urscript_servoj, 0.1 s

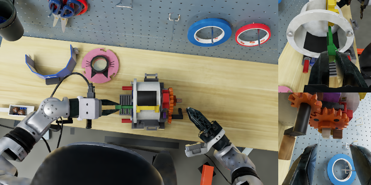R joints -17 -42 35 44 -82 -24 -72, 234 -146 121, 64 77 2, -12 7 99, 44. L joints -14 45 -29 9 -15 -22 -46, 214 61 135, 22 -88 -42, -97 -14 -22, 10. Camera 105 -19 811, 23 3 -97, 14 -99 0
servoj([-0.2916, -0.7270, 0.6130, 0.7676, -1.4364, -0.4181, -1.2494]) # right
rq_move(117) # right
servoj([-0.2394, 0.7935, -0.5092, 0.1549, -0.2594, -0.3846, -0.8082]) # left
rq_move(225) # left

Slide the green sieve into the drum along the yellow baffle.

servoj([-0.2910, -0.7248, 0.6147, 0.7673, -1.4376, -0.4181, -1.2503]) # right
rq_move(112) # right
servoj([-0.2404, 0.7902, -0.5131, 0.1489, -0.2531, -0.3813, -0.8039]) # left
rq_move(255) # left
